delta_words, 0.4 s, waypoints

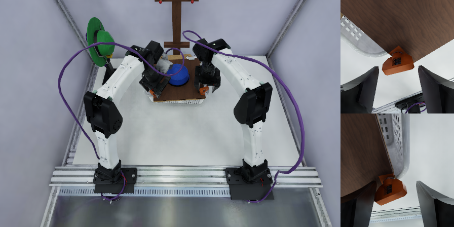R 150 694 502, 9 98 19, 99 -6 -13, 64. L -105 678 483, 15 97 20, 79 0 -61, 63. Camera 842, -3 88 47, 100 4 0

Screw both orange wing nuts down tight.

R left 14 up 19 near 4 tipaway 3 ccw 51 tipleft 3 open 1 L right 4 away 2 tipnear 2 ccw 51 open 1
